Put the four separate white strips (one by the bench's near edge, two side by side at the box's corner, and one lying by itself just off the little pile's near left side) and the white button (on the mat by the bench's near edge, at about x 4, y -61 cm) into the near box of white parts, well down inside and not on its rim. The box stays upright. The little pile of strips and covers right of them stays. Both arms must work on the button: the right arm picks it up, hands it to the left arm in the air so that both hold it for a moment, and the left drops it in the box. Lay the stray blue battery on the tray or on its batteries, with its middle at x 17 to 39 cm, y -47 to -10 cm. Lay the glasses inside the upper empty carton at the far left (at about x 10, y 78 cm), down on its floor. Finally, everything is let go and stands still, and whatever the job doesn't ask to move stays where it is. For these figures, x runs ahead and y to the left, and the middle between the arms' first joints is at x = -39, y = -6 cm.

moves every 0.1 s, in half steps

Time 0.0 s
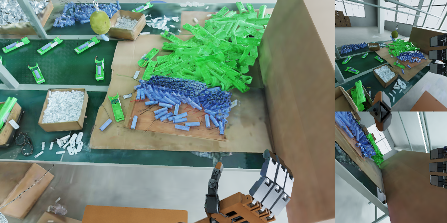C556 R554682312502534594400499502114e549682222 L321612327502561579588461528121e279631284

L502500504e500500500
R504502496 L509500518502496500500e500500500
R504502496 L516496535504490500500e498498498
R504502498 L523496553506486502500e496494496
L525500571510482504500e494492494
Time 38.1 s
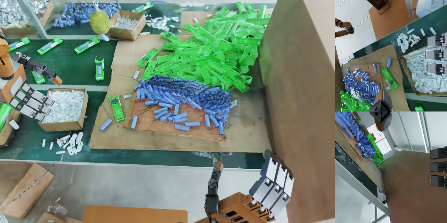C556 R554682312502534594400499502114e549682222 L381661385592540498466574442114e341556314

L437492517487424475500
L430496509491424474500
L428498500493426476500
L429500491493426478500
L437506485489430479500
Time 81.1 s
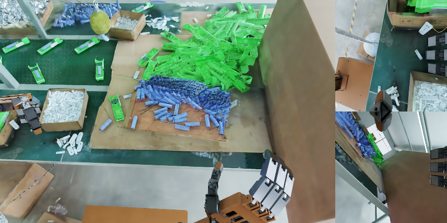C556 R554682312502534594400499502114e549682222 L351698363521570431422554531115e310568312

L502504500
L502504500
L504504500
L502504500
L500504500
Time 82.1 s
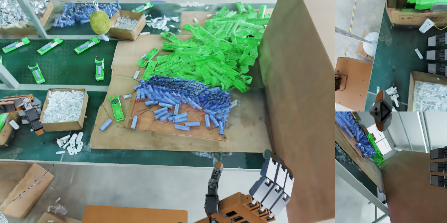C556 R554682312502534594400499502114e549682222 L351700363521570432422554531115e311570313

L500500500
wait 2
L500502498
L500506498
L499504488
L499502480
L501500474
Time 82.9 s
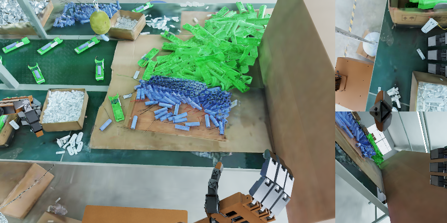C556 R554682312502534594400499502114e549682222 L351700361521570432422554531115e310570313

L503500470
L505498470496500500500
L504496468494500500500
L509496470494494498500
L513496471494488498500
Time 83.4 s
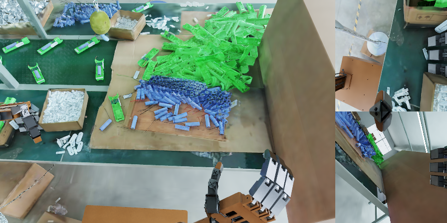C556 R554682312502534594400499502114e549682222 L353699353524567430421555526115e311568313

L519494479490480498500
L523492485488472499500
L523492489488466497500
L524492495488462495500e520500509
L522492495488462495500
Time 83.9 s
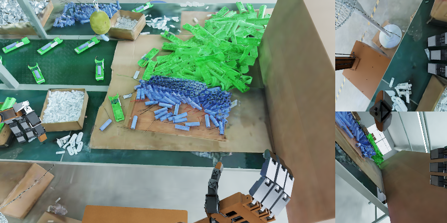C556 R554682312502534594400499502114e549682222 L359697350547559434420560496115e318566315

L520494495490464494500
L516494495492472494500
L514496491492478494500
L514496491492482496500
L512496491494486496500
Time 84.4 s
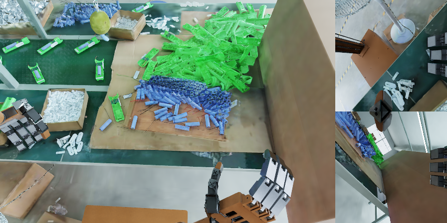C556 R554682312502534594400499502114e549682222 L362695349563552443426562474115e320567316

L508498496498492496500
hold
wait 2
L498500502
L494498506
L492496508
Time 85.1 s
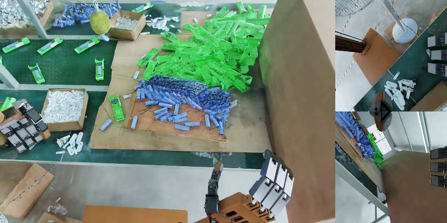C556 R554682312502534594400499502114e549682222 L363695349565551443427562473115e319567316

L492494508
L494488506
L496484506
L499468522496482498500
L500452536494464494500
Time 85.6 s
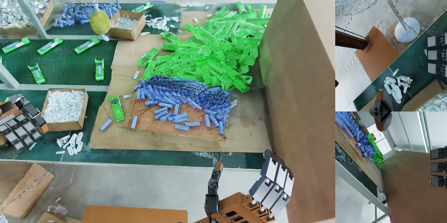C556 R554682312502534594400499502114e549682222 L362689353571548449431563464115e317565314

L496460542491454488500
L490472545491450486500
L482478545491446484500
L476480543491444480500
L468482536493440480500
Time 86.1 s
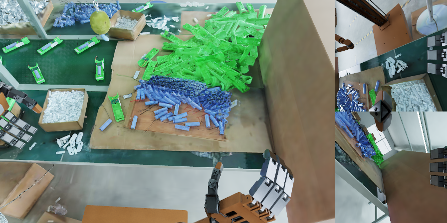C556 R554682312502534594400499502114e549682222 L358681366593533487467567433115e311568313

L463486530495438482500
L465492522499438486500
L467494516500436492500
L464498508500430496500
L464500504500424500500
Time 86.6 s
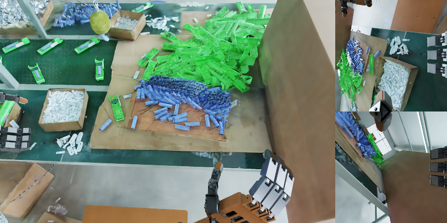C556 R554682312502534594400499502114e549682222 L347680371584525549521568430115e304570310

L464502492500422500500e502488496
L463502484500420500500
L471504479500428498500
L477504477500438498500
L485506481500458500500
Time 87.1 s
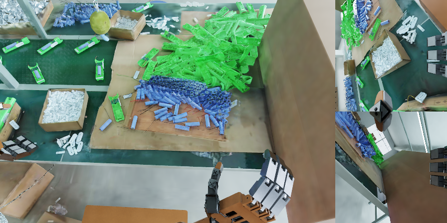C556 R554682312502534594400499502114e549682222 L339681367535525590560568458115e303569309

L491508484500474500500
L496530492500486500500
L500552498
L500534498
L500508500
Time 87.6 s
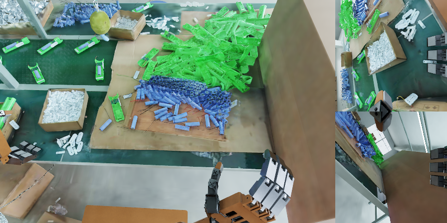C556 R554682312502534594400499502114e549682222 L337688365526525593564568464115e303572311

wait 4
L500502500
L502502502
L502502502502502498500
L502504502
L502504504
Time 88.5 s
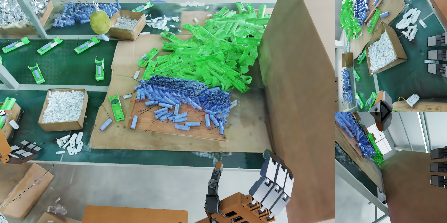C556 R554682312502534594400499502114e549682222 L338689366527524593564568464115e303573311

L502504502500502500500
L502504502502504500500
L502504502
L500504500
L500504500
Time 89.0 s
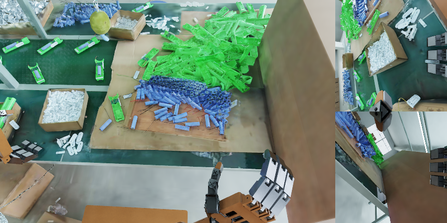C556 R554682312502534594400499502114e549682222 L338690366528523593563569464115e303573311

L500504502
L500504500
L500504500
L500506500
L500506500
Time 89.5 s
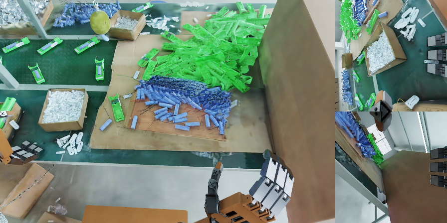C556 R554682312502534594400499502114e549682222 L338691366528523593563568464115e303574311

L500500500
L500500500
hold
L500498500
L500496500
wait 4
L494502504
L486502509
L486504507
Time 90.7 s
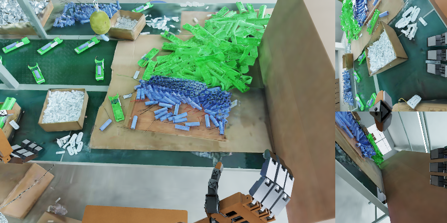C556 R554682312502534594400499502114e549682222 L337691367529522593563568464115e303574311

L488504505
L490506504
L490506504
L492506502
L490508504
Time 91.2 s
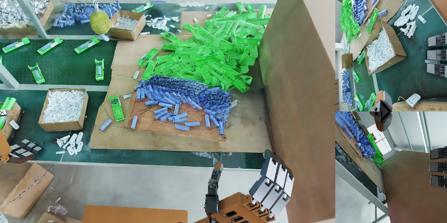C556 R554682312502534594400499502114e549682222 L336692368530523593563568463114e302575311

L494506502
L496502500
L496500500
L496500502
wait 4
L496506496
L494512494
L492514494500498500493
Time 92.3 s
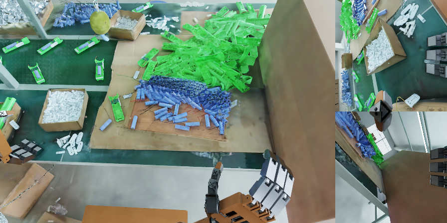C556 R554682312502534594400499502114e549682222 L335693368530523593564568463110e302576311

L484516493500498502493
L494512492500500502494
L498510494500500500493
L496512494500500500494
L496512494500498500493
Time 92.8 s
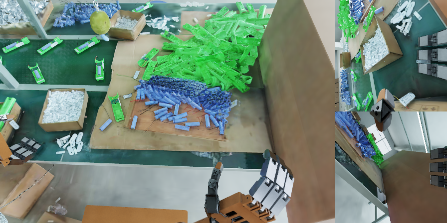C556 R554682312502534594400499502114e549682222 L333697366529523593563568464093e301577311

L498502498500500500494
L500494500500500500493
L500468500500500500491
L500444500500500500489
L500462502
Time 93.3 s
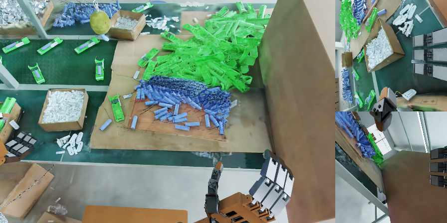C556 R554682312502534594400499502114e549682222 L333690366529523593563568464076e300574309

L500490500
hold
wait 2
L513472511498516502500
L523444523496534504500
L527438529498540508500
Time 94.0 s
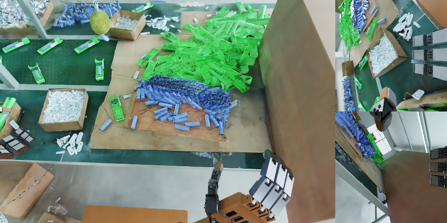C556 R554682312502534594400499502114e549682222 L336683368543525587555569452076e303570309

L531444528498544508500
L537458526498548508500
L541470524498548510500
L545476520500552510500
L545478518502554508500
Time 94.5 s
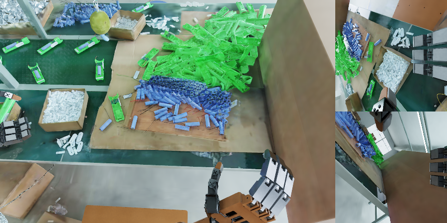C556 R554682312502534594400499502114e549682222 L347673374576531557521571433076e312564312

L547480512502556510500
L550482508502558510500
L552484503504560510500
L552488499506560510500
L552490495508560510500
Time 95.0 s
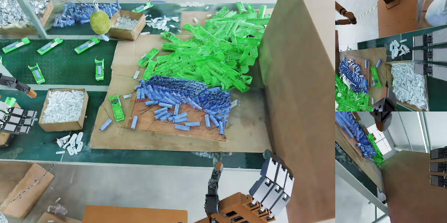C556 R554682312502534594400499502114e549682222 L361669375592538508476573437076e319560312

L552494491508560510500
L554498491511562511500
L556500491513562513500
L556502495519562515500e540476498
L556506499523564515500e542476496
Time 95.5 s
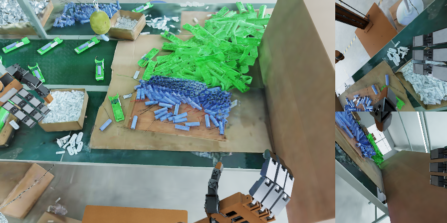C556 R554682312502534594400499502114e549682222 L376669373577551462438574473076e326555312

L550508502523562513500
L540510502523558511500
L532512504522550509500
L526512505520544507500
L518516503516536505500
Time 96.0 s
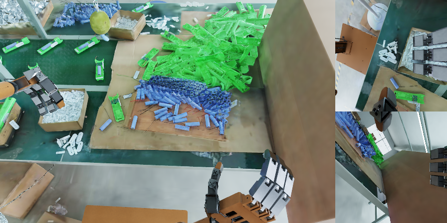C556 R554682312502534594400499502114e549682222 L385672374549567444430568520076e330555312

L512522503512528503500
L508550504510522502500
L506576504508516502500
L504550498502508502540
L500514498500502500540
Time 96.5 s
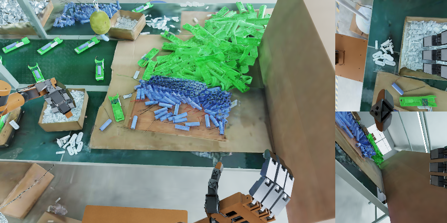C556 R554682312502534594400499502114e549682222 L388684373539570441433566534105e329564317

L500500504500500500510
hold
hold
hold
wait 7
L514520501497500522500
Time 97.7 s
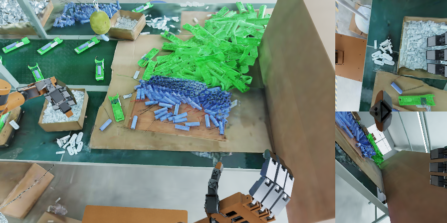C556 R554682312502534594400499502114e549682222 L388685374537572441431563534115e331564317

L526540503494500542500
L522528499495500526500
L508508498
hold
hold
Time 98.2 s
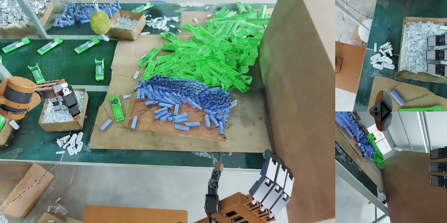C556 R554682312502534594400499502114e549682222 L392689374525575439422553533115e346565319

L500502500
L500504500
L500504502
L500504502
L500504500e486512505
L500504500e484512505
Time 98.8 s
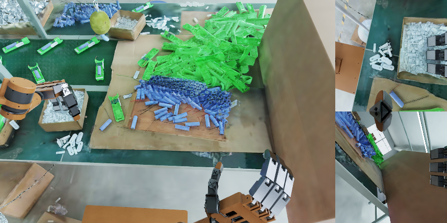C556 R554682312502534594400499502114e549682222 L391690374525575439422553533115e345566320

L500504500
L500506500
L500506500
L500504500
L500504500
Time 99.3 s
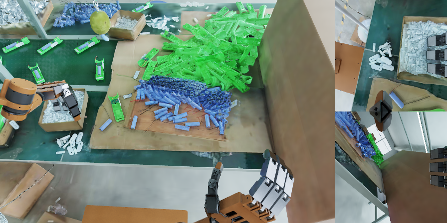C556 R554682312502534594400499502114e549682222 L391691375525575439422553533115e345568320

L500504500
L500504500
L500500500
L500500500
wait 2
L504502500
L506504502
L508504502
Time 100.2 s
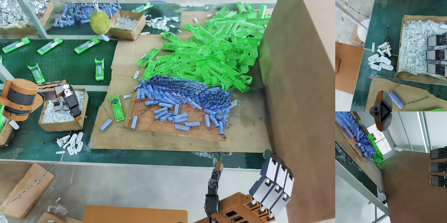C556 R554682312502534594400499502114e549682222 L391692375525576439421552533115e345569320

L510502500
L508502500
L508502500
L504500500e492508504
Le488508503
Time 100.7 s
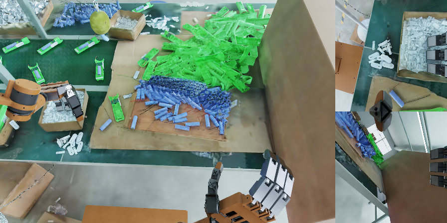C556 R554682312502534594400499502114e549682222 L393692375525575439422553533115e346569321

L498490500
L496480500
L494466500
L494456500
L498472500
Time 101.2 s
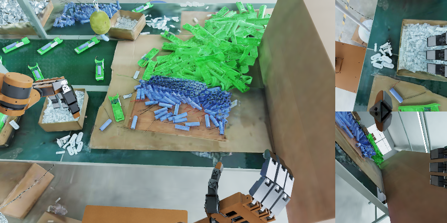C556 R554682312502534594400499502114e549682222 L392685375525575439422553533115e343565319

L500492500
hold
hold
hold
L506462496496488504500
L511424489492474508500
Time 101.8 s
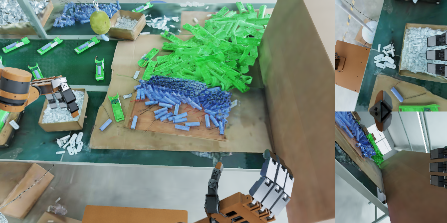C556 R554682312502534594400499502114e549682222 L392680374527574439418551526115e345562318

L512434497490464500500
L508462500488456495500
L498470502486450491500
L492468508485446485500
L481468513485440479500
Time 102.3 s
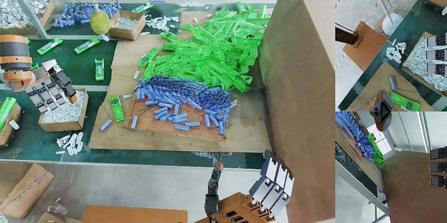C556 R554682312502534594400499502114e549682222 L394669375555566448419558488115e348559316

L471468513485436475500
L455468512487432473500
L444468511491430470500
L436474503495428470500
L432478497499428470500
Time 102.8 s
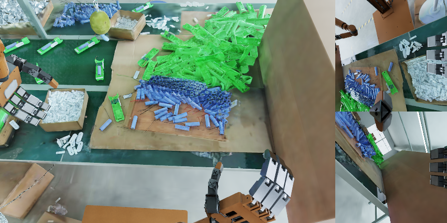C556 R554682312502534594400499502114e549682222 L381660379591541492462572441115e332561316

L434484493499430476500
L439490491499432480500
L449500488495432480500
L455506488489432481500
L461516486485434477500
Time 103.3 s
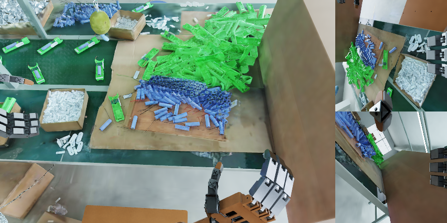C556 R554682312502534594400499502114e549682222 L364659376579523557527570434115e314563312

L467526482483434473500
L473532471483434471500
L476536465485434471500
L480540461487438471500
L484542459488440469500
